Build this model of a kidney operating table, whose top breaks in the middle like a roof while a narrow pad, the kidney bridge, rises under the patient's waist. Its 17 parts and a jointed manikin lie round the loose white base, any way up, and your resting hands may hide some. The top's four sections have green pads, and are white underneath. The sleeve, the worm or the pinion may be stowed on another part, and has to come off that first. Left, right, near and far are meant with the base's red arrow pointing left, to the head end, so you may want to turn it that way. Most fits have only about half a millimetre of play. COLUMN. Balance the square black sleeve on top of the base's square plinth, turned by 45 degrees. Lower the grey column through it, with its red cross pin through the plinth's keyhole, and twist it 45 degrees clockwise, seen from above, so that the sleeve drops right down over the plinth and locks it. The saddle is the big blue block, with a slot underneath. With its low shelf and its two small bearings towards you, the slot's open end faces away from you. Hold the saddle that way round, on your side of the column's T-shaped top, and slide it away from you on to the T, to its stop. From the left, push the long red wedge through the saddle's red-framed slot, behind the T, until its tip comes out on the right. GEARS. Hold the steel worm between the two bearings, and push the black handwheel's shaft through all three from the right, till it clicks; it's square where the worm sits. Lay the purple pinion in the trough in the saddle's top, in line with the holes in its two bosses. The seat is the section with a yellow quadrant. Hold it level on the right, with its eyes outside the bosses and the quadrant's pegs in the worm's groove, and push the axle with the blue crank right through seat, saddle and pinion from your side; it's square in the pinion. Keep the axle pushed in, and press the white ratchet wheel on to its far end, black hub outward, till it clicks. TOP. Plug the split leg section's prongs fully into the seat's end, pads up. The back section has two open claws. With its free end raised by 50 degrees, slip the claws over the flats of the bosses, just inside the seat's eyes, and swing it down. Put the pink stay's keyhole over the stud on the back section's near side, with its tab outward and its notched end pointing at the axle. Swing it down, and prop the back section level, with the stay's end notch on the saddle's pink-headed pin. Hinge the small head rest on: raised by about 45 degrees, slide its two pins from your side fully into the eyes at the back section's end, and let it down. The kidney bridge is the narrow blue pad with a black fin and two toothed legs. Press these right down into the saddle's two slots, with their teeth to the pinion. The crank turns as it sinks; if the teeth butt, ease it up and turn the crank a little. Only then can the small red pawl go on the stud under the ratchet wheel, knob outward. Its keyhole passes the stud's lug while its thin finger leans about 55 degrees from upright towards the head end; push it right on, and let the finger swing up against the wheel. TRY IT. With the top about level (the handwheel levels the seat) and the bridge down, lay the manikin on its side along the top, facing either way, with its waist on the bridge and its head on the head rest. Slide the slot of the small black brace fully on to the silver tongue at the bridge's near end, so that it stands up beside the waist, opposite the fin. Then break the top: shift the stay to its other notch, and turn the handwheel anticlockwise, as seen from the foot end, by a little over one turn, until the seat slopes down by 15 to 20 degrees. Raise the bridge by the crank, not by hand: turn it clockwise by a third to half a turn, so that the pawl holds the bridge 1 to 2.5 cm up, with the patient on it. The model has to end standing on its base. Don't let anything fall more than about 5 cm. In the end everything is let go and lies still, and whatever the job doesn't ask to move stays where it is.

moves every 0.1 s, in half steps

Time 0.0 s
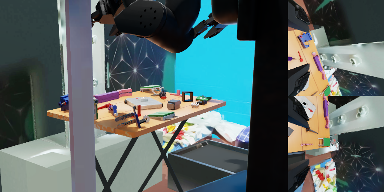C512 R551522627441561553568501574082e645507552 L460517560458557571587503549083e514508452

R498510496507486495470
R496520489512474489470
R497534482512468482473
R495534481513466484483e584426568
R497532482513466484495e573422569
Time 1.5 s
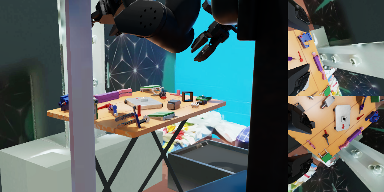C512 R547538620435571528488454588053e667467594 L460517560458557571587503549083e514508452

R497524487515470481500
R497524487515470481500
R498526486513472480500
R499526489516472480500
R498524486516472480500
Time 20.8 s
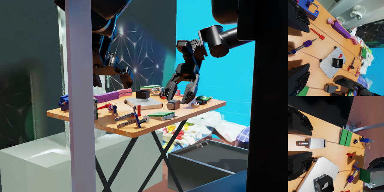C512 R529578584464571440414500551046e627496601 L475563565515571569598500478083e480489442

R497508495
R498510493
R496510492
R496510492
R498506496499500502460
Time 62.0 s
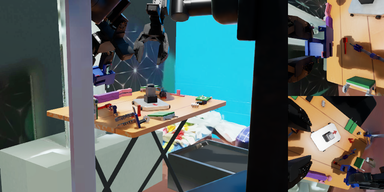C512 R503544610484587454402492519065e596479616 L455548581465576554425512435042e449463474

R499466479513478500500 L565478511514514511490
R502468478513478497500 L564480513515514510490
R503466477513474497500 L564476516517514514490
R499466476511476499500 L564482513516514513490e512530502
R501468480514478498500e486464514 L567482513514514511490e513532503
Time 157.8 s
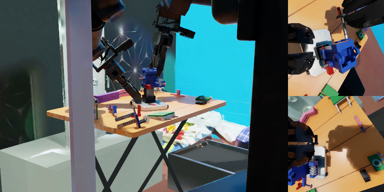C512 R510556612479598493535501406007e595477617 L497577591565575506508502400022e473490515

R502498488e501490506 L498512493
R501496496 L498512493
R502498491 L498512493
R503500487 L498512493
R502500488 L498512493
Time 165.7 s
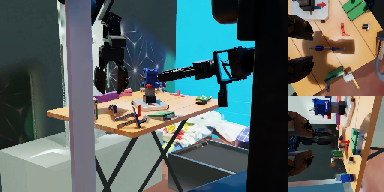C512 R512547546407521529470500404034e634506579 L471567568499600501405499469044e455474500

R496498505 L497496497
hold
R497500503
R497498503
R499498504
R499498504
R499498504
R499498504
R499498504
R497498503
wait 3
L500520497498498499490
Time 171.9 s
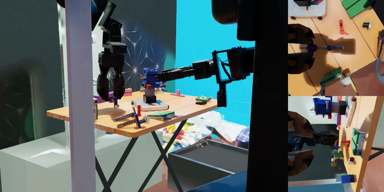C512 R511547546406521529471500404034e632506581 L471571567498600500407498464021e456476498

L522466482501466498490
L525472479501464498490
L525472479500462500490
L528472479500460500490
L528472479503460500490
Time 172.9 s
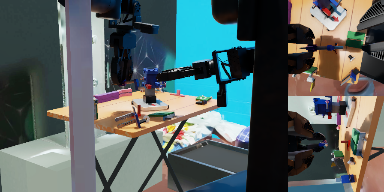C512 R511547546406521529471500404034e632506581 L482555558495600502452499412021e455478478

L526472480503462500490
L526472477503462500490
L518484484500478500490
L511496493498494499490
hold
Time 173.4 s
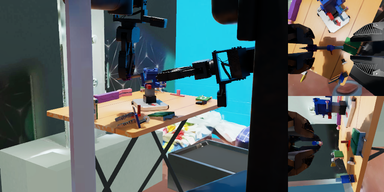C512 R511547546406521529471500404034e632506581 L485550555495600502470500404021e456479474

hold
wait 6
R484510507499498502490
R467518515500498503490
R475514516502500501492
R478512511
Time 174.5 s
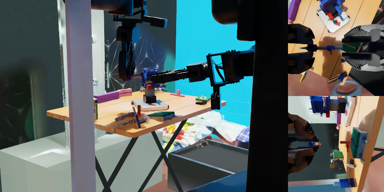C512 R506549548406519528471500404026e629507581 L485551555495600502471500404021e456480475

R477512507500498500500e471502510
R477508510e470502515
R481508508
R485508503
R487506503
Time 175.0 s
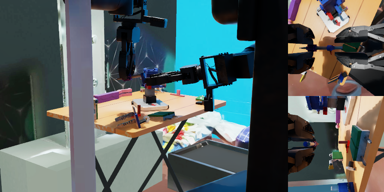C512 R501551550406519528472500404026e624508582 L485551555495600502471500404021e457480475

R492504504
R490504502
R487504503
R486502504e480500509
R489502504e481498511
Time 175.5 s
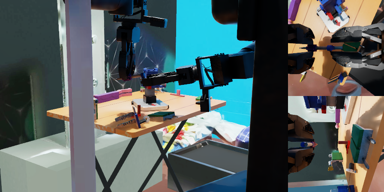C512 R499552551406519528472500404026e622508583 L485551555495600502471500404021e457480475

R494502501500498503474
R500504497499498502474
R503504497500500500482
R503504497501500498490
R501504498501500498490
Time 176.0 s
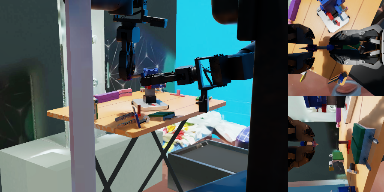C512 R498551551406518528472500404011e620508583 L485551555495600502471500404021e457480475

R503504500498500499490
R503504500
R503504500
R503504500
R503504500
R503502500
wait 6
R507502498
R511500496
R514500496
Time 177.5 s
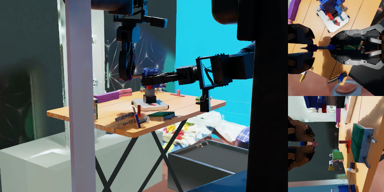C512 R499551551406518527472499404011e621508583 L486551555495600502471500404021e457480475

R514500496
R510500498
R510500498
R511500496
R514500496e500496510
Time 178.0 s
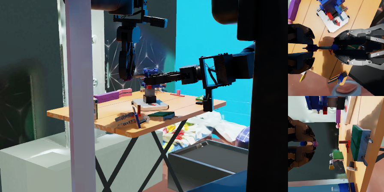C512 R501551550406518527472499404011e623508584 L486551554495600502471500404021e457480475

R514498496e498496512
R508500496
R508500496
R511500496
R514498496
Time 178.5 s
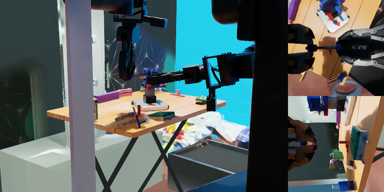C512 R504550549406518527472500404011e623507585 L486551554495600502471500404021e457480475

R514498496
R510500498
R508498496e495496509
R511498496e496496512
R511498496
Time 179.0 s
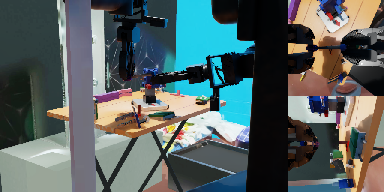C512 R507550549406519528472500404011e624506586 L486551555495600502471500404021e457480475

R513496497
R510498498
R508498496
R511496496
R514496496
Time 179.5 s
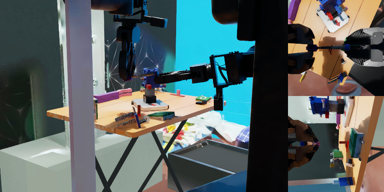C512 R509550548406519527472500404011e625506587 L486551555495600502471500404021e457480475

R511496496e497496510
R505496497e488496511
R505496497
R508494496
R511494496
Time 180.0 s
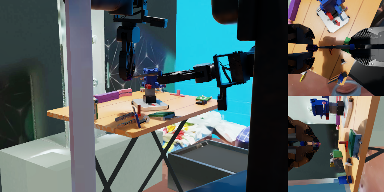C512 R512549547406519527472500404011e625505589 L486551555495600502471500404021e457480475

R511494496
R505494497
R505494497
R508494496e492496509
R511492493e491496511
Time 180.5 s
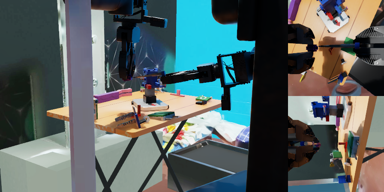C512 R515550547406520528471500404011e625504589 L486551555495600502471500404021e457480475

R508490491
R503490493
R500492497
R497492497
R495492496
R495492496
R497492497
R497492497
R495492496
R495492496
R497492497
R497492497
R495492496
R495492496
R495492496
R495492496
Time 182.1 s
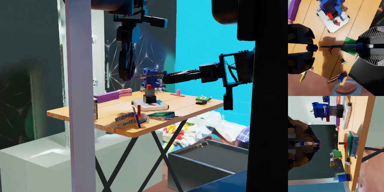C512 R516549546406519528472500404011e625504590 L485551555495600502471500404021e457480475

R495492496
R497494497
R497496500
hold
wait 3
R525488507494500501490 L502496507506514502490
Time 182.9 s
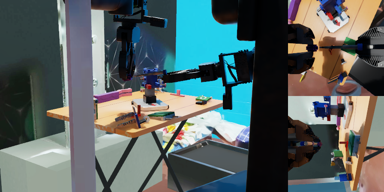C512 R516548547406519528472499404011e626503591 L486550555495600503469501405021e456479474

R551478516487500500490 L507492513515530504490
R559474529478500498490 L509490515516532505490
R550468537473502499490 L507492511513526503490
R540466543476502498490 L507494511512522502490
R541468541476502498490 L506494512510524503490
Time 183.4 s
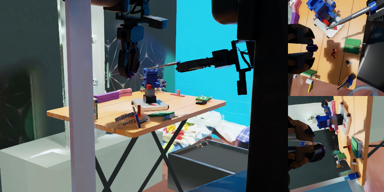C512 R529541555406525524471481406011e639493598 L487548558494599516447511416021e455475471

R543466545474502500490 L508492512512526504490
R540470540476502501490 L507492511512522504490
R541472541474502500490 L507494511512524504490
R543470542470502499490 L508494512513528503490
R536474539477502500490 L505494509510522503490
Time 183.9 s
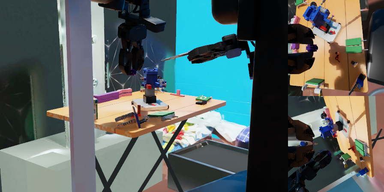C512 R539533566407530519469459414011e652477603 L489547562496596528430517431021e453472469

R534472538477502500490 L505492509510524503490
R542472544470502499490 L512490514515530504490
R534478535477504500490 L505494509510520503490
R531476535477504500490 L507494508510522503490
R537474540470502499490 L510492513515530504490
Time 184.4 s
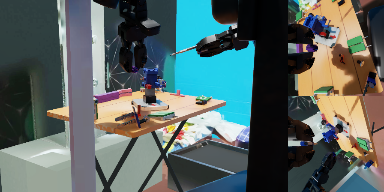C512 R547528574407534514468442425011e661462603 L491545565500593538417521448021e452469467

R531478535480502499490 L504494508510520503490
R518484525477502500490 L505494509510522503490
R516492525467502499490 L509492515515530504490
R513488531464504500490 L507490516516534505490
R509490528466502501490 L507490516516534505490
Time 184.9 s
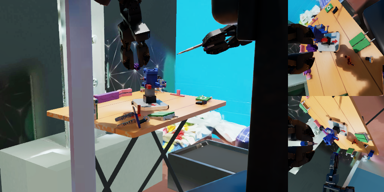C512 R553525582408538505465422448011e670444598 L494542568510587549406524477021e451466466

R507490526466502501490 L506492518513534506490
R507492529466502501490 L505492517512536507490
R507492529466502501490 L507490521509536508490
R509496530467502499490 L509490520505536509490
R511496532467502499490e497476503 L510490523505538509490
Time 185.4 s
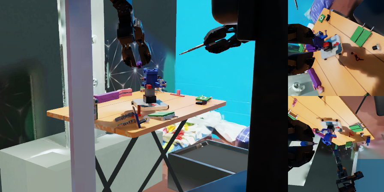C512 R556524588408538494464409478011e673436595 L497541572521584550402519511021e450465470

R511496532467502499490e494482508 L510492523505538509490
R512500530466502498490 L508494522504538511490
R512500530466502498490 L511494519502538510490
R509498530467502499490 L511494519502538510490
R506498531464502500490 L511496519504538511490e500504536
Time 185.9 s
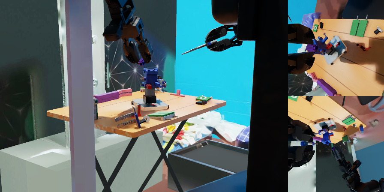C512 R558523593408536484463407506011e671435596 L499539576530584545409511541021e449464479

R506500528464502500490 L511496519505538509490e499502533
R505500529466502498490 L512494520504538508490
R503500525466504498490 L512494520502538510490
R501500524466504498490 L511496519504538511490
R496502517464502500490 L511496519504538511490
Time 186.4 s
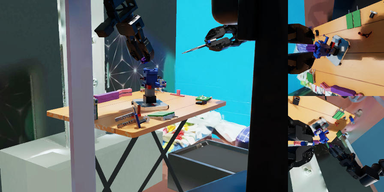C512 R558522598408528475463416541011e668441601 L502538581538586535430501572021e448462489

R493502515464502500490 L512498517502538510490
R490502512464504497490 L512498517500536513490
R491502511464504497490 L510502516496534517490
R489510507463502498490 L513502518491532521490
R489522507463502498490 L511504519488530524490
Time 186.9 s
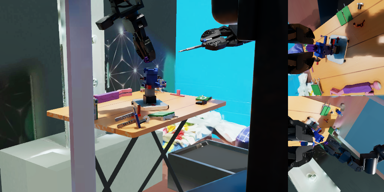C512 R554522600407519469464435567011e662451606 L505538585534592520455497589021e449457502

R488534506463502498490 L509506520487528526490
R486540504463504498490 L508508519487528526490
R486544502464504497490 L506506512492516517490
R489546501463502496490 L499502504498504506490
R489546501461502497490
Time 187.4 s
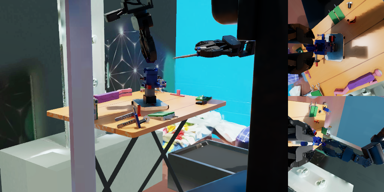C512 R549530602406508466466462586011e653466609 L507539588524597510469498595021e453452516

R489546501464502497490
R491546498467502496490e470560486
R493538499471502497490e478552482
R496530499477502500490
R499516502490502500490
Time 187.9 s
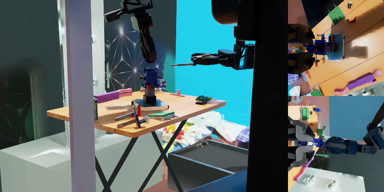C512 R546538602406501467467485593011e645479607 L507539588524597510469498595021e453451516

R501518498491500498490
R499516502488500498490
R497516497487500500490
R498514499488500498490
R498516499488500498490
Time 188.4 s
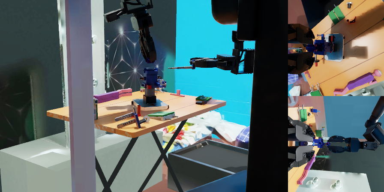C512 R545541602406498467467494594011e643483606 L507539588524597510469498595021e453451516

R498516499488502498490
R498512496493500499490e501514486
R501506498e506508489
R501500506
R502500504
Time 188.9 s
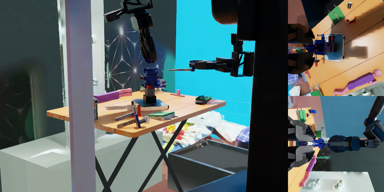C512 R545543602406497467467498594011e642485604 L507539588524597510469498595021e453451516

hold
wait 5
L502508501499502502490
L502512501
L503514500499504502490
L503514500
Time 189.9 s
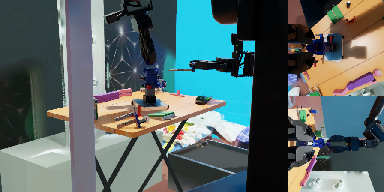C512 R545543602406497467467498594011e642485604 L506541588523597508470499595021e454452517

L503514500499504502490
L504514501499506502490
L503510500
L502504501
hold
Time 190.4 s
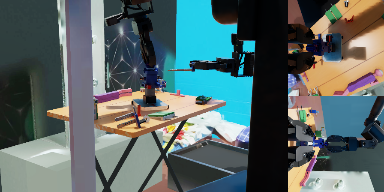C512 R545543602406497467467498594011e642485604 L507543588522597507473499596021e454452518

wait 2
L502504501
L502510501
L503514500
L504516498
L501516498
L500510500
